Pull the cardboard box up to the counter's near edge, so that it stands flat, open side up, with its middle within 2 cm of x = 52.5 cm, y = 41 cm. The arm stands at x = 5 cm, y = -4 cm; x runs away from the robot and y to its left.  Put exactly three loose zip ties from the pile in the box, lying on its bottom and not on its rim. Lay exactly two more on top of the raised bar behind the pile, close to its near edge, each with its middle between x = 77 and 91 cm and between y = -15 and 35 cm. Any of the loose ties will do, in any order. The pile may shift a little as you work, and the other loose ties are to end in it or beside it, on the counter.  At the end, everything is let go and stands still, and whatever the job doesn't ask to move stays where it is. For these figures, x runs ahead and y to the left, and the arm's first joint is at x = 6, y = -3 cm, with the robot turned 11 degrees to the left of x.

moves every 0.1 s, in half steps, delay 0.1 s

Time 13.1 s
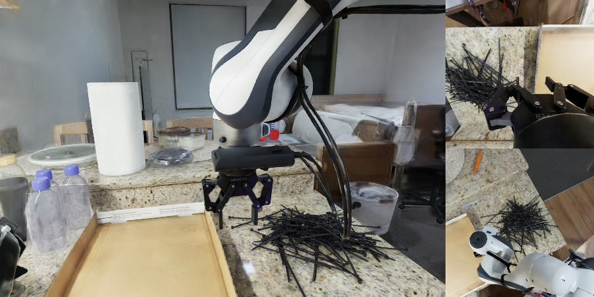C513 R508571377500600500402500481073e579444304

R572412612499500498511
R570412613
R571412615
R571412617
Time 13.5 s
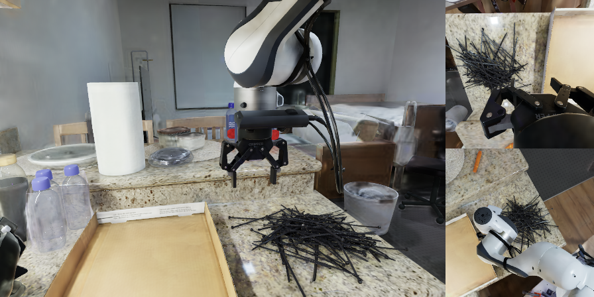C513 R518557394499600500402499481089e582444305

R552442585
R530472554
R514500525
R505512511
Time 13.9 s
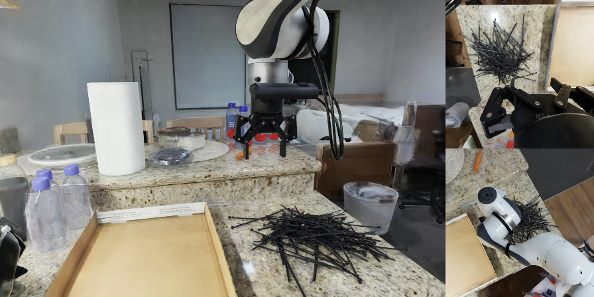C513 R525547406498600501402498481089e583444306

R506512507
R508508506
R508504506
R506502505
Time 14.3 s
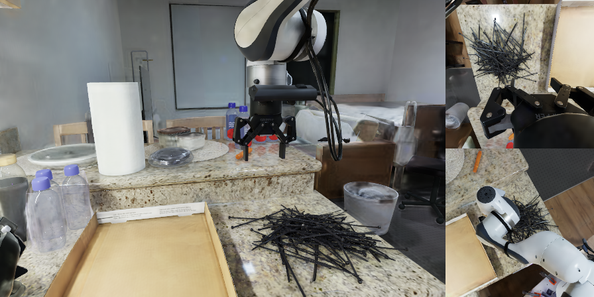C513 R525548406499600500402499481089e583444308

R505500503
hold
hold
hold
